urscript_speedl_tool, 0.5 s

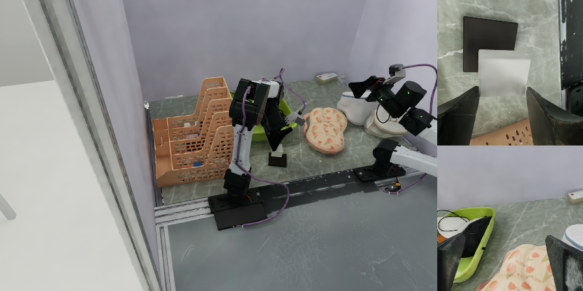R 549 623 1033, -33 -19 92, 90 22 37, 89. L 220 835 916, 37 89 -26, 1 -28 -96, 52. Camera 923, 0 67 74, 100 1 0

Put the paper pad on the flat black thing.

speedl(in_tool([0.000, 0.000, 0.000, 0.00, 0.00, 0.00]), a=5) # right
rq_move(0) # right
speedl(in_tool([-0.006, -0.002, 0.012, 0.00, 0.01, -0.01]), a=5) # left
rq_move(147) # left
